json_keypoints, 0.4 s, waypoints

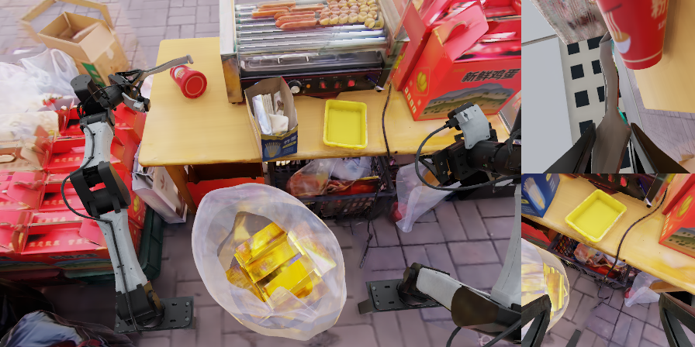R 257 -372 241, 66 21 -72, 40 -91 10, 97. L 700 398 105, 78 -62 -7, 7 21 -97, 31. Camera -87 42 816, 48 -1 -88, -7 -100 -2
{"right": {"points": [178.3, -397.0, 327.4, 233.9, -318.8, 234.6, 280.6, -425.5, 246.5]}, "left": {"points": [605.9, 472.4, 114.0, 701.7, 403.6, 80.3, 697.9, 392.8, 129.9]}}

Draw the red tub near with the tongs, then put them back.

{"right": {"points": [178.2, -397.0, 327.4, 233.6, -318.3, 234.5, 280.7, -425.9, 246.4]}, "left": {"points": [604.7, 471.6, 114.9, 695.9, 398.1, 87.2, 696.7, 394.4, 106.9]}}
